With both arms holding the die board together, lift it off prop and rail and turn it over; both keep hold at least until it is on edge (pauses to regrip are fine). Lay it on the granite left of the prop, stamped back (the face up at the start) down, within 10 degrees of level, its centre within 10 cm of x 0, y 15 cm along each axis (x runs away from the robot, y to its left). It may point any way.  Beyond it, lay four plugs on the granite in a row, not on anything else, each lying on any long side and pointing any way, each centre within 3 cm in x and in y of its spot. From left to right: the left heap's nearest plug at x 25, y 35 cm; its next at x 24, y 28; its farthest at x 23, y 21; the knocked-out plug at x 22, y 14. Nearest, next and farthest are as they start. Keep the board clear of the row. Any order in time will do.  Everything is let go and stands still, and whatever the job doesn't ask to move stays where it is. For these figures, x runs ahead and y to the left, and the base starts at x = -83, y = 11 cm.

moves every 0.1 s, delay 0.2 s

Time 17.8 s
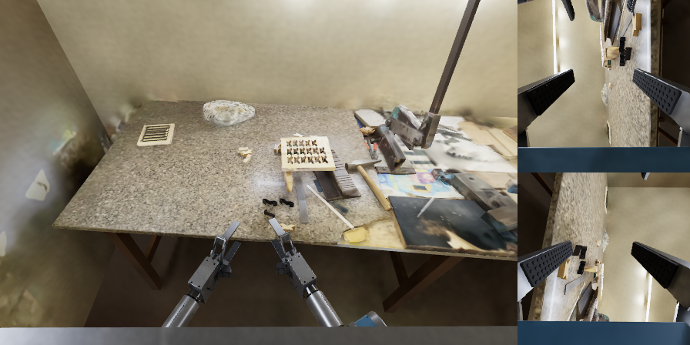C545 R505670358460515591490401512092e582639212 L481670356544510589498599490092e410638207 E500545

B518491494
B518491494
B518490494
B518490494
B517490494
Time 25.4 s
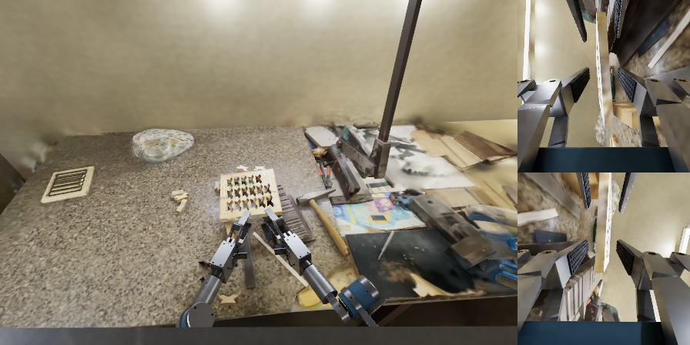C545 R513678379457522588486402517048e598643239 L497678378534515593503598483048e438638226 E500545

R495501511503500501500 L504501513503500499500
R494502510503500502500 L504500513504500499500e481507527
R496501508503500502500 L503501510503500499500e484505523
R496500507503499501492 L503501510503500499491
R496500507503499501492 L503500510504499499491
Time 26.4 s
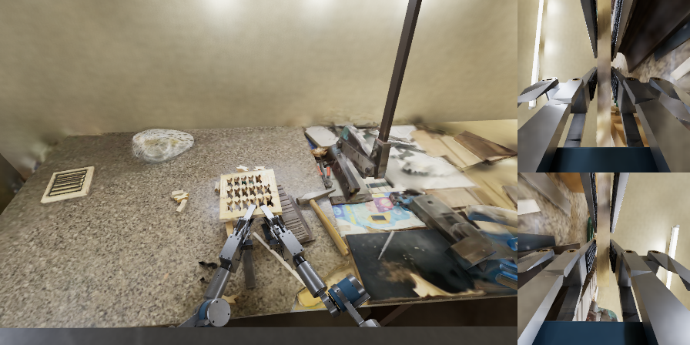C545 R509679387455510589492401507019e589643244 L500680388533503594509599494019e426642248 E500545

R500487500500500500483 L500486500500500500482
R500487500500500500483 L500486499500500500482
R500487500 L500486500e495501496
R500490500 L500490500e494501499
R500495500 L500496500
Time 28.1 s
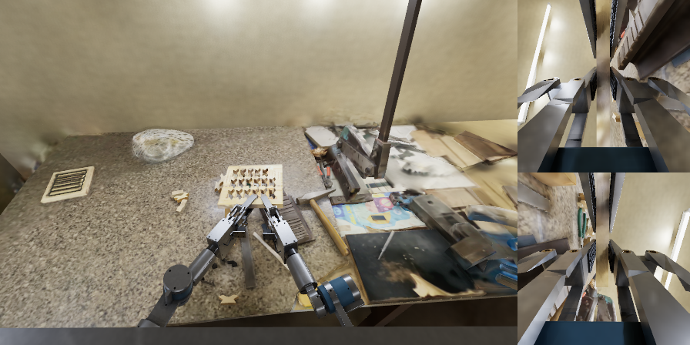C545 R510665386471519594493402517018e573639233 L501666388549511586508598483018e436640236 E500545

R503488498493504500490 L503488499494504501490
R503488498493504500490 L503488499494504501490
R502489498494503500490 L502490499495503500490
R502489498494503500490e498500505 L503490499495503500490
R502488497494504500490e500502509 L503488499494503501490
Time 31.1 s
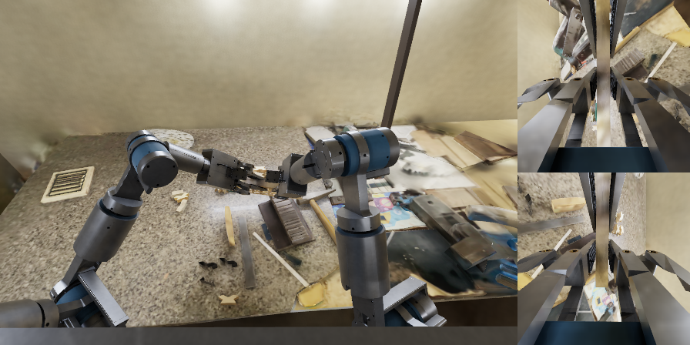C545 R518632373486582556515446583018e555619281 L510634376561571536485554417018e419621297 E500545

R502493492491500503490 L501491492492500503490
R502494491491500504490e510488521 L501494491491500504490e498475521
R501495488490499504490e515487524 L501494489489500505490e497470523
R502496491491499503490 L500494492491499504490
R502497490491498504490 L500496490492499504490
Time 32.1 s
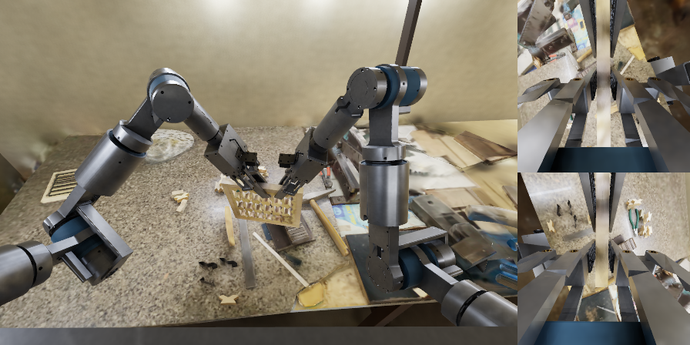C545 R519627362472593524519482596018e563606302 L510629364548587507480518404018e420596317 E500545

R501502487491497504490e511496509 L500500487491498504490e498480509
R500502487491497504490e514497509 L500501487491497504490e495479510
R501503487491497504490 L499501487491498504490
R501502491494498502490 L500500492494499502490
R500500491494498502490 L500499492495498502490
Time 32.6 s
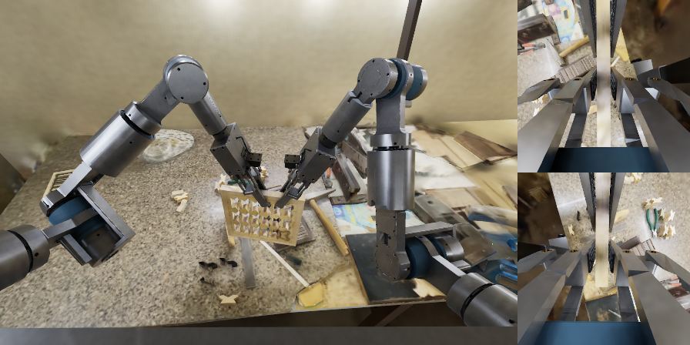C545 R519628355464593506517500599018e567604305 L510629356541591492483500401018e422587321 E500545

R500500488493497503490 L500499488493497503490e501486505
R500500487492497503490e511499506 L499499488492498503490e500483505
R500500490493498503490e512499506 L499498490493498503490
R501500495497498501533 L500499495497499502490
R501500498500499500533
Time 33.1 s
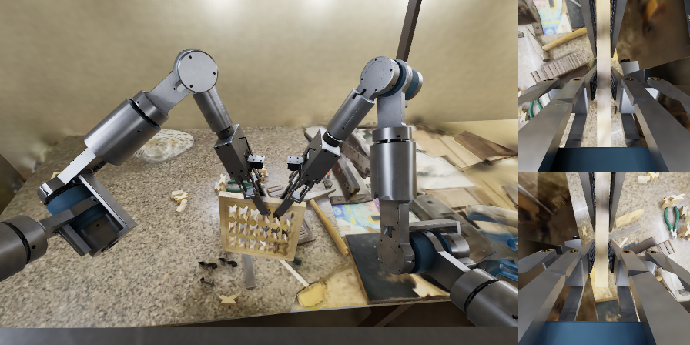C545 R518628349459591492513514598018e569603307 L510629350537591482487486402018e424581322 E500545

R500500499500500500528
R500500500500500500509
hold
hold
hold
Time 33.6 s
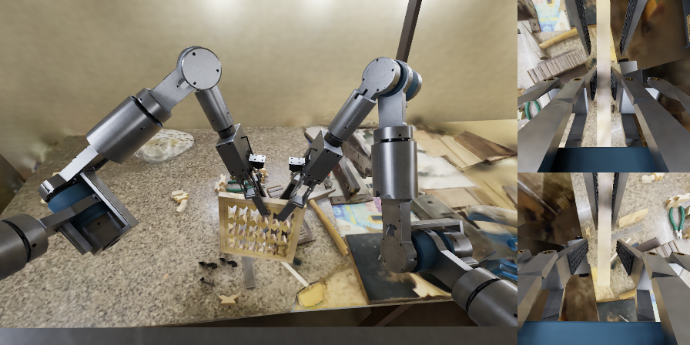C545 R519628348459591490512516598049e570603308 L510629350536591481488484402018e425580322 E500545

R501496501502500500512
R501492501503500500512
R502492501503500499507
R502493502503500499500 Le493495503
R501494502e509499505 Le492494503
R501494501502500500500e510499505
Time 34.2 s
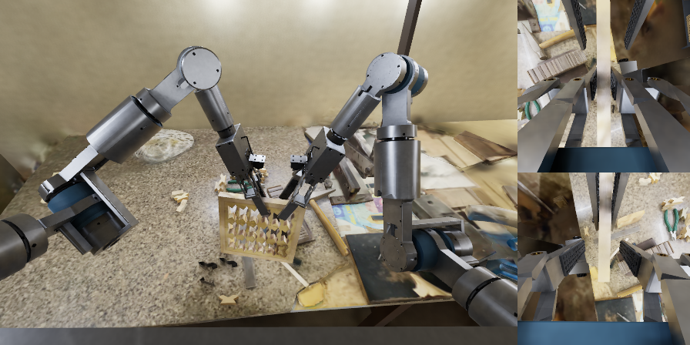C545 R520625349459591493512512599059e571602308 L510629350536591481487484402018e425580322 E500545

R502494501503500500500
R501495501
R501496501502500500500
R501496501
R501497500501500500500
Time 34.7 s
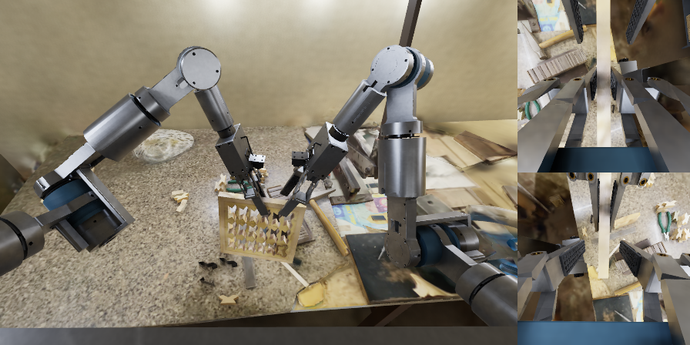C545 R520622349460591497512508599059e573601309 L510629350536591481487484402018e423578323 E500545

R500497500501500499500e508499504 Le495495502
R500496501502500499500e509499505 Le495495502
R502496501
R501497501
R500497501501501500500
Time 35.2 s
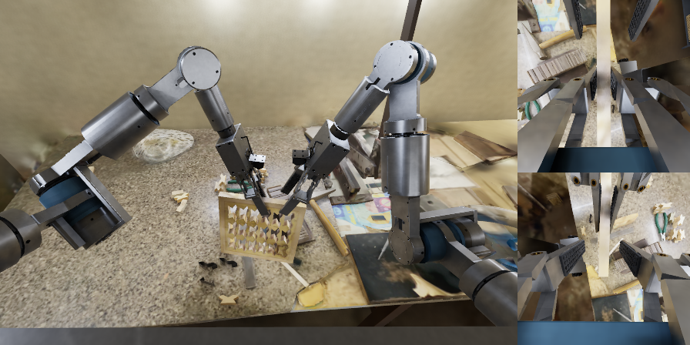C545 R520621349461592499512506599059e575601311 L510629350536591481487484402018e422577324 E500545

R501497501502500500500
R501497501
R501497500501500500500
R501497500
Re506499503
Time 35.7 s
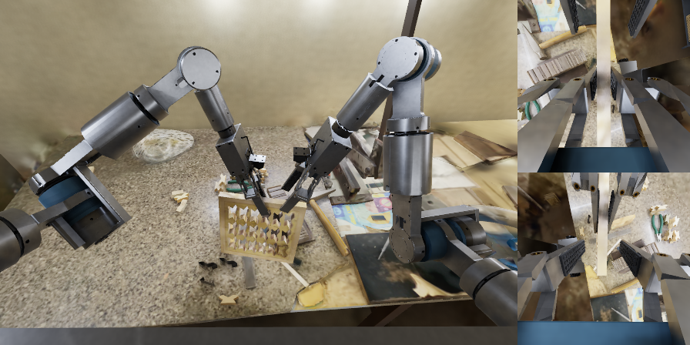C545 R521619350461592502512503599059e575600311 L510629350536591481487484402018e422577324 E500545

Re506500502
hold
hold
hold
R506500502502500499500e506501501
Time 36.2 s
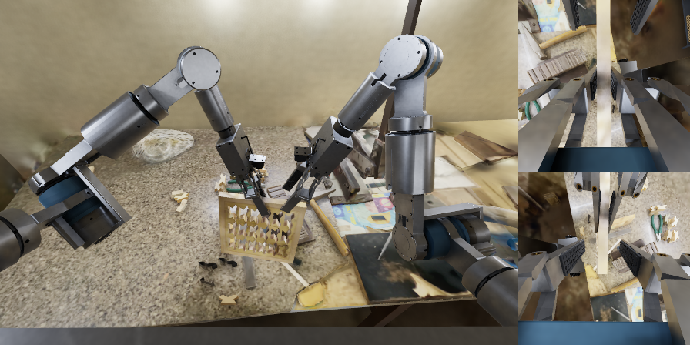C545 R521618349461592502512503599059e578600312 L510629350536591481487484402018e422577324 E500545

R524501507504499498500e521502505
R546503511506498496500e539502508
R564504512507497493500e554501508
R574506508507496491500e562499505
R576507501506495490500e564498500
R569507495504495490500e559497496
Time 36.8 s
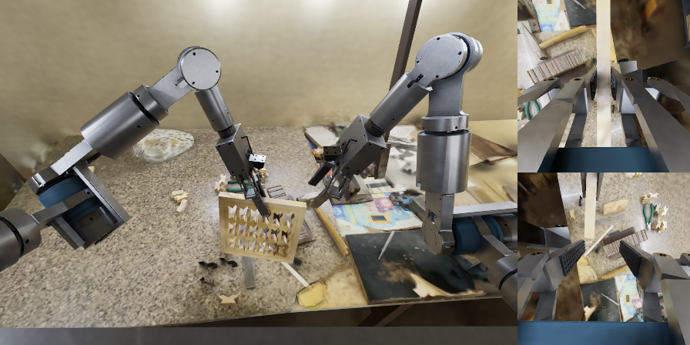C545 R543619354468594510507492599059e594600314 L510629350536591481487484402018e422577324 E500545

R555506493503496491500e547496494
R535504494501498494500e529498495
R514502498e511499498
R502501500
hold
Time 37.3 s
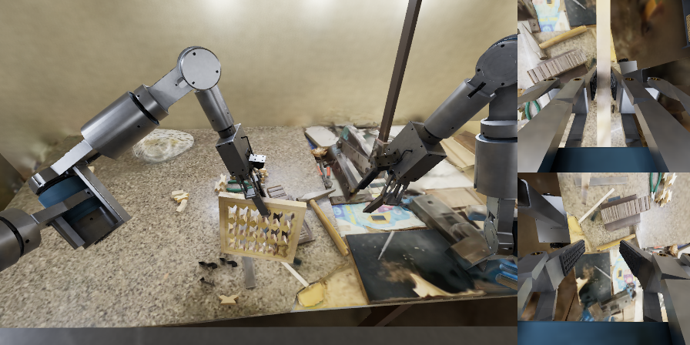C545 R571622353481597514499486599059e618599313 L510629350536591481487484402018e422577324 E500545

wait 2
L501501499499499498490e498503499
L503504496495497495490e494512498
L504507492491494492490e490521495
L505510490487491488490e484532491
L503512490483488485490e479541486
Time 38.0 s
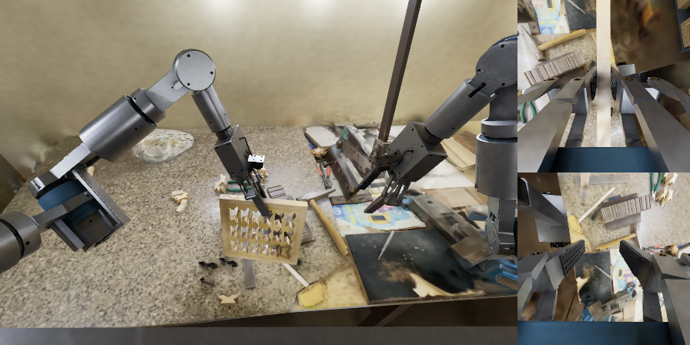C545 R571622352481597514499486599059e619599313 L511629349541588478490480402018e420581322 E500545

L500512492480485483490e475548479
L494512496478482481490e471553471
L485513502477478481490e467557462
L474516509476474481490e465557452
L461520514476472482490e463553443
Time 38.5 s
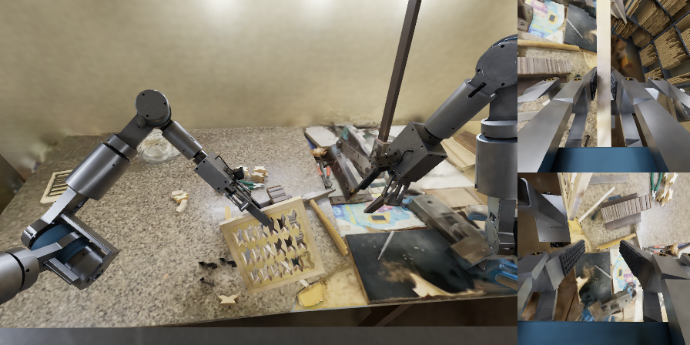C545 R571623352481597514499486599059e619599313 L510635346573560468505449414018e407604311 E500545

L447525517477470484490e462547435
L432530517478469487490e462540428
L419535513479468490490e463531423
L408536509481468492490e464521420
L401535502484470495490e466510421
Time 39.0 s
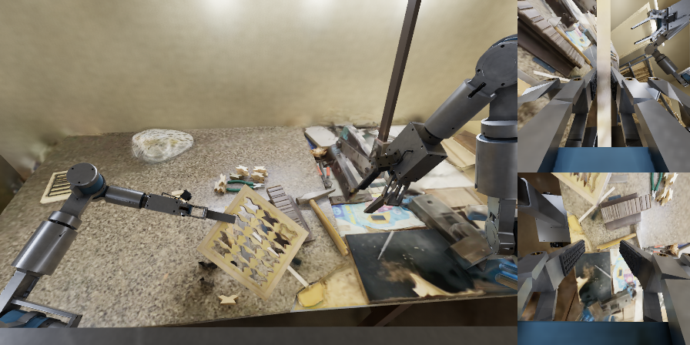C545 R571623352481597514499486599059e619599313 L483647354597525499522415452018e388629279 E500545

L398531493486471498490e467500423
L399524487488473500490e470492426
L404517482490477502490e473485435
L413509479492480503490e475480442
L424502479494483504490e478477450
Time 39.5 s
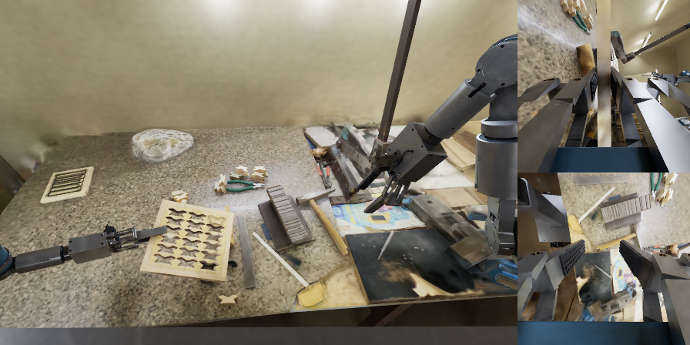C545 R571623352481597514499486599059e619599313 L430662353586525544532406491018e371632239 E500545

L436498480495486504490e482476459
L449494482496490504490e485478467
L461492486497493503490e488481476
L474493491498495502490e491485483
L486496494499497501490e495491489
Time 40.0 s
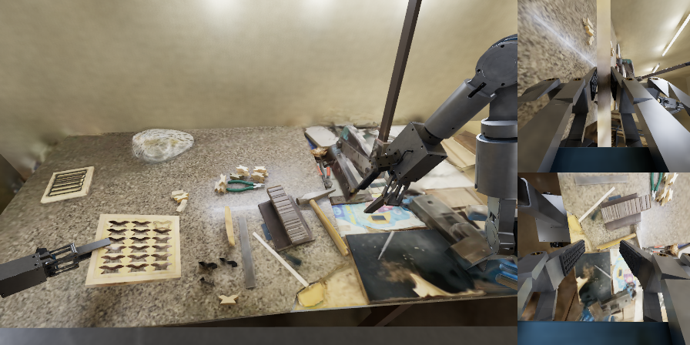C545 R571623352481597514499486599059e619599313 L395662343570535563538408510018e361621216 E500545

L496498497e498496495
hold
hold
hold
hold
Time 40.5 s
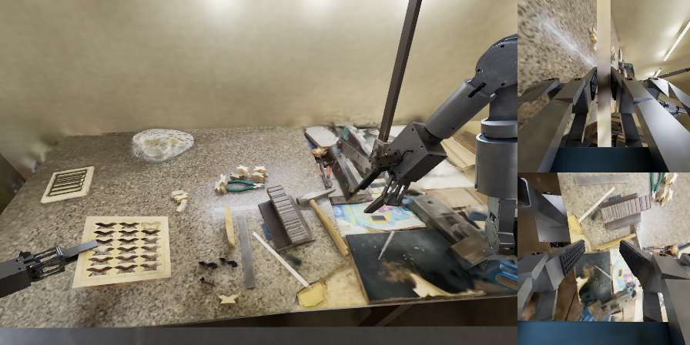C545 R571623352481597514499486599059e619599313 L390660341567537565539409512018e359618212 E500545

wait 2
L499506500
L499512500
L499513500501500499490
L499513500
L500513500501500499490
L500513500
L500512500500500498490
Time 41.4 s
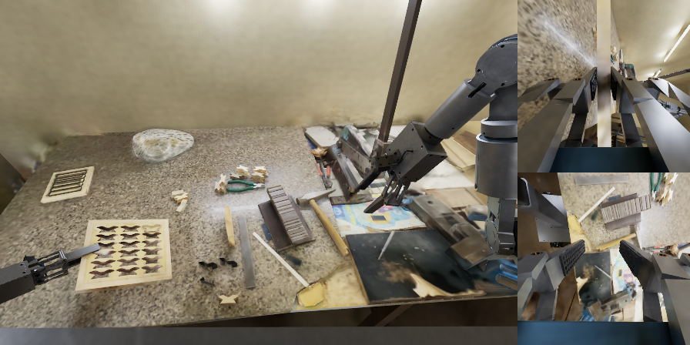C545 R571623352481597514499486599059e619599313 L389666341567536566537408512018e361619213 E500545

L499512500
L499513500501501499490
L500513500
L500513500501500499490
L499513500
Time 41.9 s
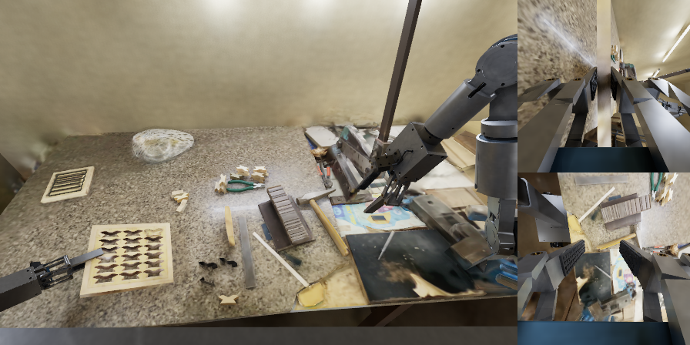C545 R571623352481597514499486599059e619599313 L388673341568533566535407511018e362622216 E500545

L499513500500500498490
L500512500
L499512500501500498490
L498512499502500496490
L498513499502500495490
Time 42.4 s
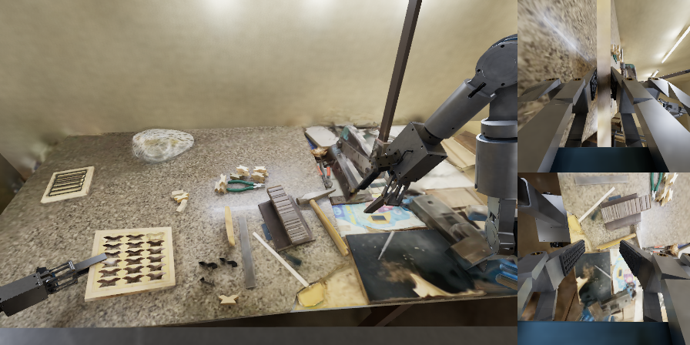C545 R571623352481597514499486599059e619599313 L387680341569531566532406511018e363624220 E500545

L498512500502500496490
L500504502499501500518
L503499503496502504518
L506501504493503507536
L508504505490504509524
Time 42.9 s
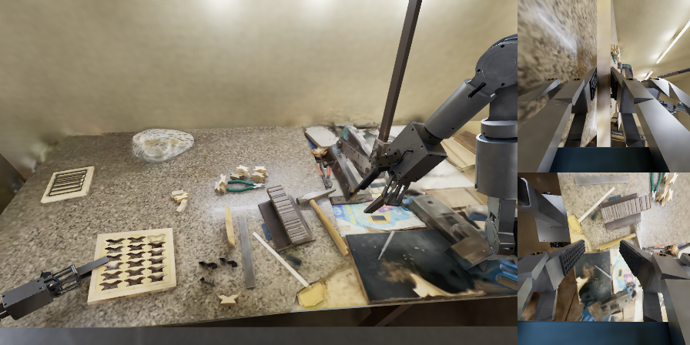C545 R571623352481597514499486599059e619599313 L387685341570528566528405510025e363626226 E500545

L508506506490505510531
L508507506491505511520
L507509505491505510525
L505510505491505510516
L500511503491505510515
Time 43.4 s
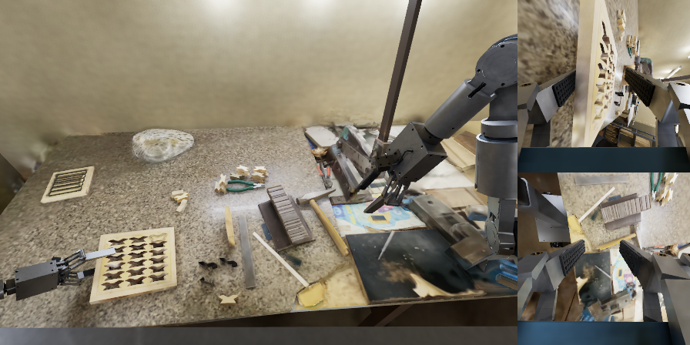C545 R571623352481597514499486599059e619599313 L391687345568550553544414525074e355619227 E500545

L496512501491505510508
L491510499491504510505
L488508497491504510500
L493505498495503506500
L492500498
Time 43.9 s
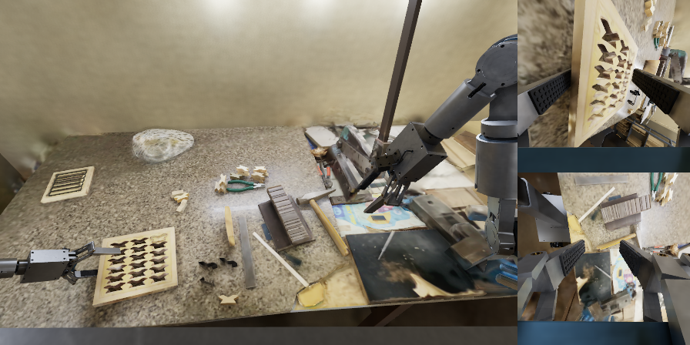C545 R571623352481597514499486599059e619599313 L390693345561570537560429536091e346611236 E500545

L488500496
L489501497
L493495498
L495489498
L495488498
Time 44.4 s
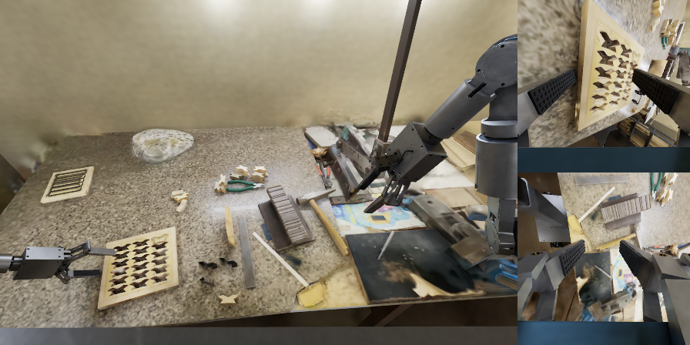C545 R571623352481597514499486599059e619599313 L385693344559573534563431537091e343608239 E500545

L495489498
L497492499499505505500
L500495500498509511500
L500495501499510512500
L499495501499511512500
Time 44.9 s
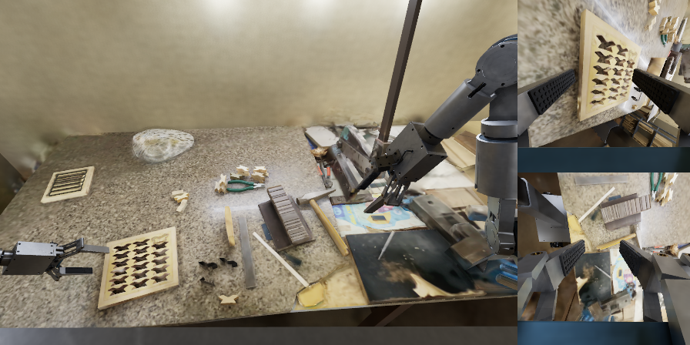C545 R571623352481597514499486599059e619599313 L384687343557576531568435534091e340604240 E500545

L499495501498510512500
L499494502498510512500
L500494503498511512500
L501494505499510512500
L501494506499510512500
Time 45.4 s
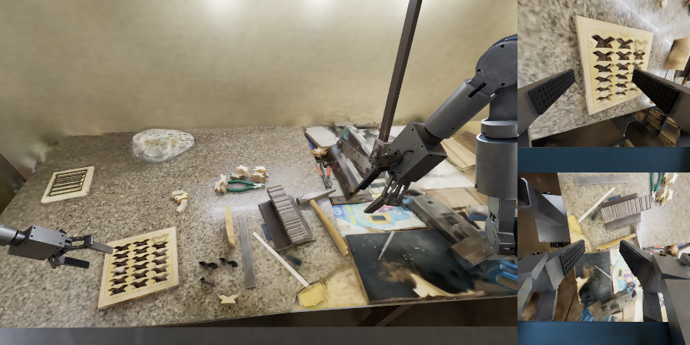C545 R571623352481597514499486599059e619599313 L384685343543588518586454522091e335595251 E500545

L502494506498511512500
L502493507499510511500
L502493507499510511500
L501496504499506507500
L501498503
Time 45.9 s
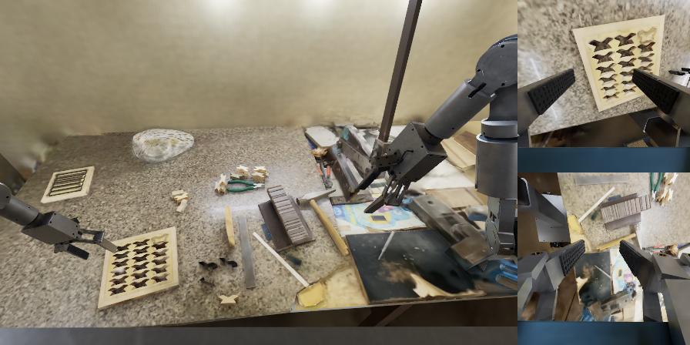C545 R571623352481597514499486599059e619599313 L385682345525597508596474506091e336592264 E500545

hold
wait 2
B506499495
B510498490
B515497486
B517496485
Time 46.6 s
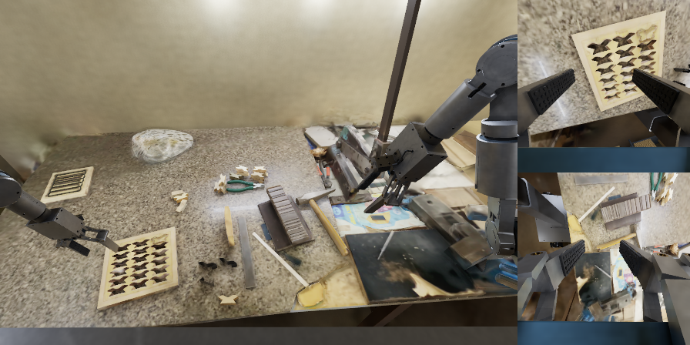C545 R571623353481597514499486599059e619599313 L385681347522597506598478503091e338592269 E500545

B518496483
B518496483
B518496483
B518496483
B518496483
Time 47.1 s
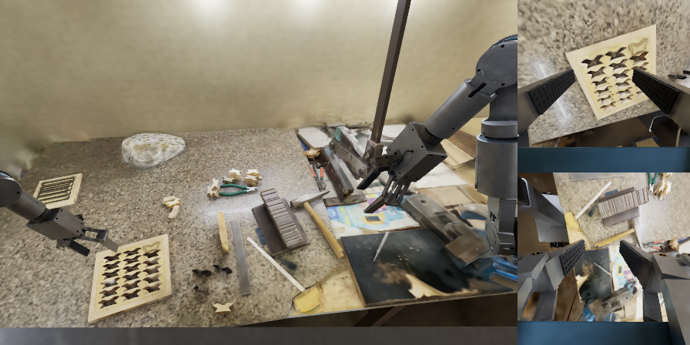C544 R565620349481597514499486599059e612597310 L379678342522597507598478503091e331590264 E500545

B518496483
B518496483
B513497487
B509497492
B505498496
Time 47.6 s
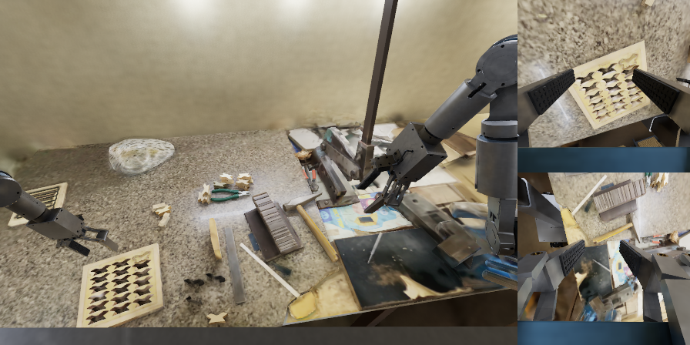C545 R568624349481597514499486599059e615601310 L382683344522597506598478503091e334594265 E500545

hold
hold
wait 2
L502504504e503503503
L508513517501500501500e512513514
L518523532501501502500e525522529
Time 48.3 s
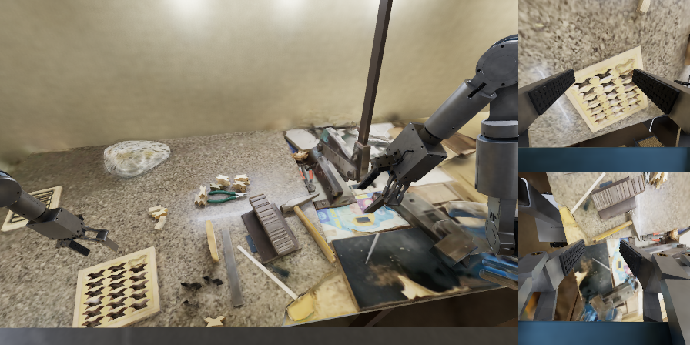C545 R569622348481597514499486599059e617598308 L383680342522597506598478503091e337592266 E500545

L530527544502504504500e538525543
L541523554503507507500e548520552
L546514557504509510500e554511556
L545502555506511511500e553502551
L538494547506510509500e544497539
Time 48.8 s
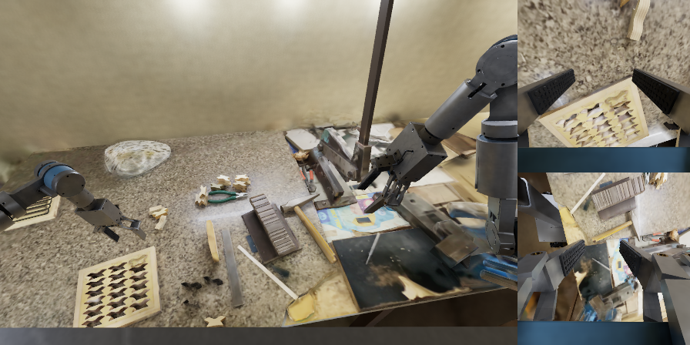C545 R569622348481597514499486599059e617598308 L397692363513599508599487496091e353601283 E500545

L524492530504506506500e528496524
L510495512502502503500e511498509
L501499502
hold
hold
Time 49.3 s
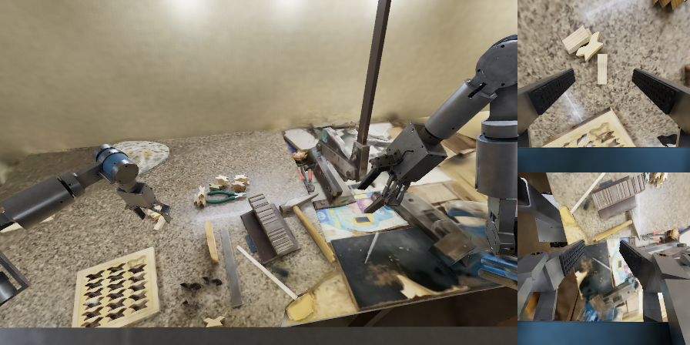C545 R569622348481597514499486599059e617598308 L410691379502599514599500484091e370601299 E500545

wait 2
L500506500
L499512500
L499513499
L500511500
L500511500
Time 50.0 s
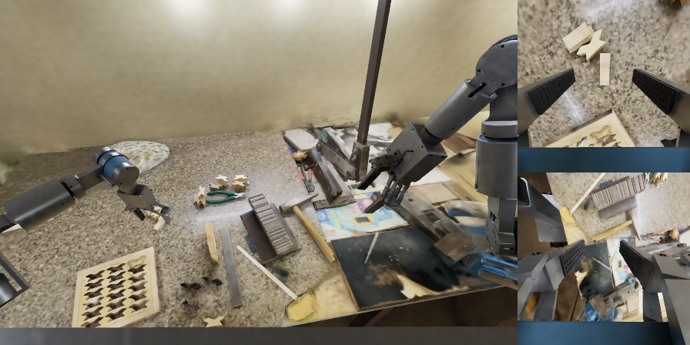C545 R569622348481597514499486599059e617598308 L409694379502599514599500485091e370601299 E500545

L500507500500501500500
L500502500500501500460
L500500500500501500460
L500500500500501500460
L500500500500501500460
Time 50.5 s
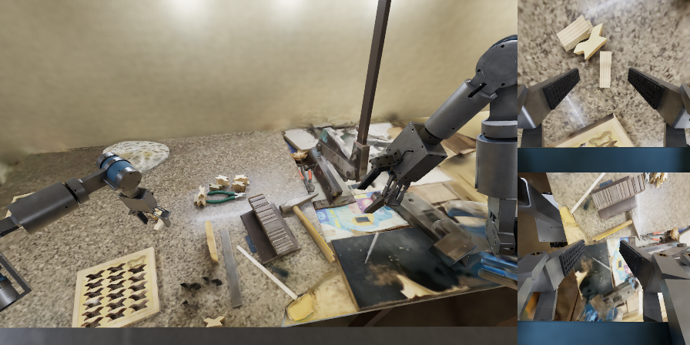C545 R569622348481597514499486599059e617598308 L409697379502599514599500485070e371603298 E500545

L500500500500500500460
L499500500500500500470
L500500499500500500483
L500500499500500500483
L500501500500500500483
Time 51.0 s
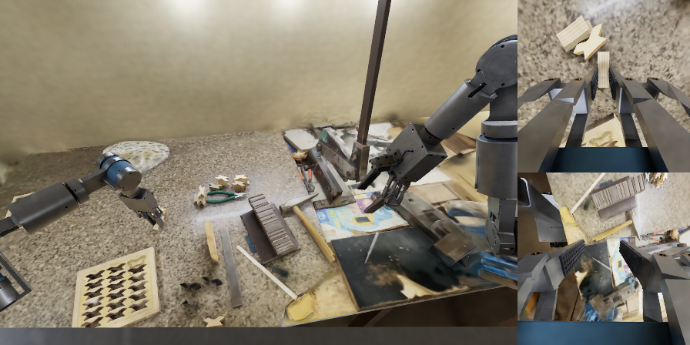C545 R569622348481597514499486599059e617598308 L409697379502599514599500484017e371603298 E500545

L500495500
L500488500
L500486500
L499486500
L500486500
L500486500
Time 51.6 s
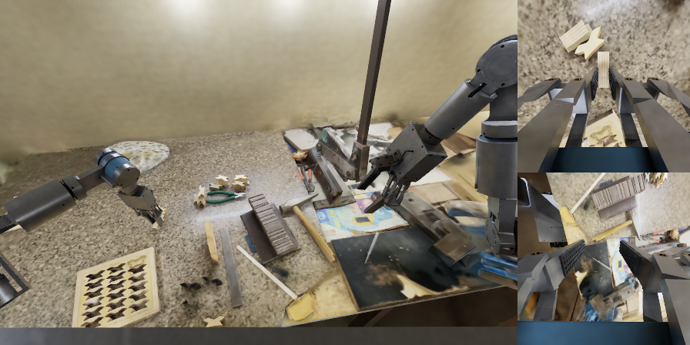C545 R569622348481597514499486599059e617598308 L409693379502599514599501483017e370601299 E500545

L500492500
L499498500
hold
hold
hold
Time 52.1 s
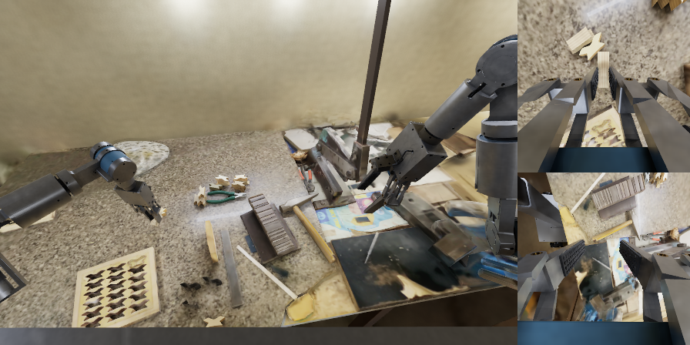C545 R569622348481597514499486599059e617598308 L409689379502599514599501483017e368599298 E500545

L480503501499492500490e493499496
L428508503499474500490e478496488
L374510500499456500490e464492477
L347507489499447500490e460488473
L361500480501451501490e464487474
L409496482502469501490e477490482
L464498492501489500490e491496492
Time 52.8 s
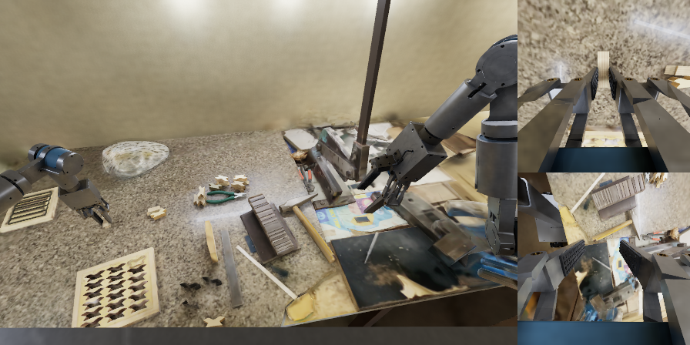C545 R569622348481597514499486599059e617598308 L355691377493599511587500550017e356596291 E500545

L494500499
hold
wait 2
L500506500
L500511500
L500511500
